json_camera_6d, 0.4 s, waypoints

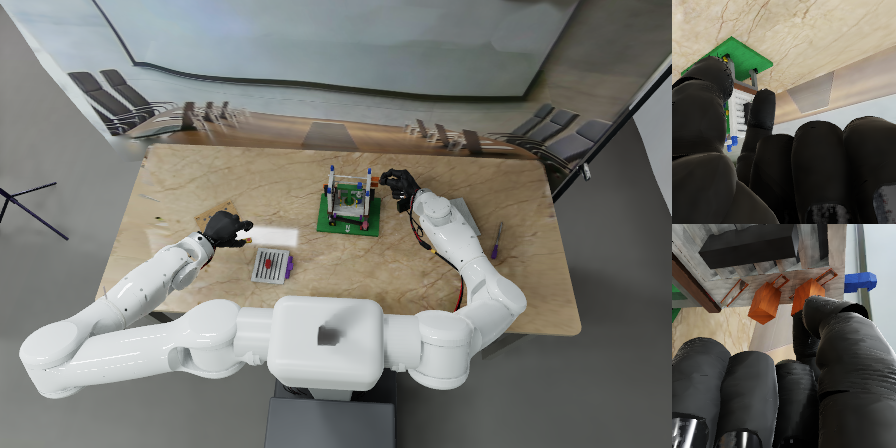R 146 -154 1324, -87 -50 -7, -10 30 -95, 0, tips 19 -140 178, 16 -149 178, -3 -130 114, 11 -124 105, 25 -126 96. L -266 36 1195, 46 36 81, 22 -93 30, 26, tips -16 140 200, -14 163 188, -25 138 99, -4 131 97, 12 130 94. Camera 1308, -1 -47 -88
{"right": {"position": [0.146, -0.154, 1.324], "rotation": [-0.491, 0.815, 0.307, -0.097, 0.300, -0.949], "gripper": 0.000, "thumb": [0.019, -0.140, 0.178], "index": [0.016, -0.149, 0.178], "middle": [-0.003, -0.130, 0.114], "ring": [0.011, -0.124, 0.105], "little": [0.025, -0.126, 0.096]}, "left": {"position": [-0.266, 0.036, 1.195], "rotation": [-0.862, -0.039, 0.505, 0.215, -0.931, 0.296], "gripper": 0.026, "thumb": [-0.016, 0.140, 0.200], "index": [-0.014, 0.163, 0.188], "middle": [-0.025, 0.138, 0.099], "ring": [-0.004, 0.131, 0.097], "little": [0.012, 0.130, 0.094]}}

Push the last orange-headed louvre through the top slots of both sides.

{"right": {"position": [0.142, -0.154, 1.325], "rotation": [-0.491, 0.815, 0.308, -0.100, 0.299, -0.949], "gripper": 0.000, "thumb": [0.019, -0.140, 0.178], "index": [0.016, -0.149, 0.178], "middle": [-0.003, -0.130, 0.114], "ring": [0.011, -0.124, 0.105], "little": [0.025, -0.127, 0.096]}, "left": {"position": [-0.266, 0.036, 1.195], "rotation": [-0.862, -0.038, 0.506, 0.215, -0.931, 0.296], "gripper": 0.027, "thumb": [-0.015, 0.140, 0.200], "index": [-0.014, 0.163, 0.188], "middle": [-0.025, 0.138, 0.099], "ring": [-0.004, 0.131, 0.097], "little": [0.012, 0.130, 0.094]}}
